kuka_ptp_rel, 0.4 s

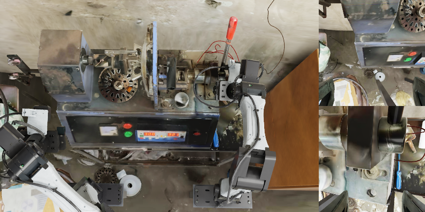R joints -7 97 71 -48 -18 -6, 367 -222 107, 30 28 -91, 7 -96 -27, 57. L joints 47 61 78 -83 25 42, 188 329 274, 56 -2 -83, 0 -100 2, 83. Camera 6 -4 1342, 24 0 -97, 2 -100 0

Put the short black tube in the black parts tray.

R: PTP_REL {A1 14.71, A2 5.53, A3 15.36, A4 -7.56, A5 1.08, A6 16.07}
R: GRIP(55.7)
L: GRIP(84.2)
